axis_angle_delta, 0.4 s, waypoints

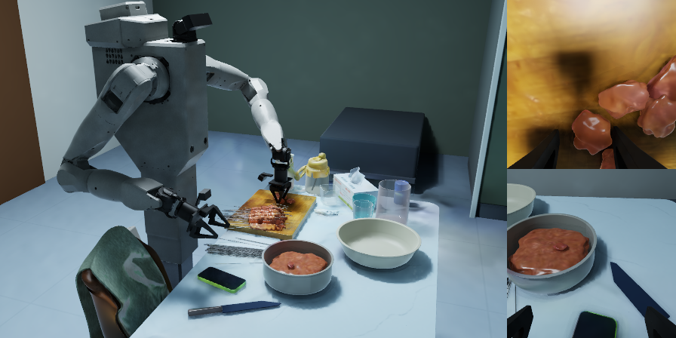R 381 -349 189, 94 -1 -34, -1 -100 2, 89. L 387 273 43, 0 0 -100, 17 98 0, 44. Camera 976 -1648 915, -33 88 -34, 94 35 0

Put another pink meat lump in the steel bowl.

right position: -0.1 0.1 -0.3; rotation: 0.99 0.10 0.05 0.2
left position: 0.0 0.0 -0.3; rotation: -0.73 0.29 -0.62 0.4; gripper: 3.8
